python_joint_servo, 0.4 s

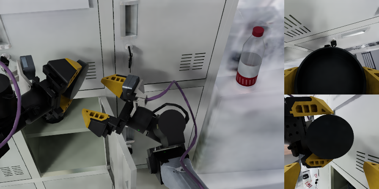R joints 6 57 26 60 -51 23, 259 -73 566, 47 83 30, 87 -49 0, 92. L joints -37 61 60 -2 13 -73, 279 -24 605, 65 -76 -6, -17 -23 96, 87. Camera -230 -77 1112, 66 -13 -74, -16 -99 3
right.servo_j([0.108, 0.996, 0.451, 1.046, -0.888, 0.396])
right.gripper.move(0.092)
left.servo_j([-0.643, 1.072, 1.046, -0.036, 0.221, -1.272])
left.gripper.move(0.087)

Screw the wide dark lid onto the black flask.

right.gripper.move(0.093)
left.servo_j([-0.643, 1.086, 1.061, -0.021, 0.256, -1.267])
left.gripper.move(0.045)
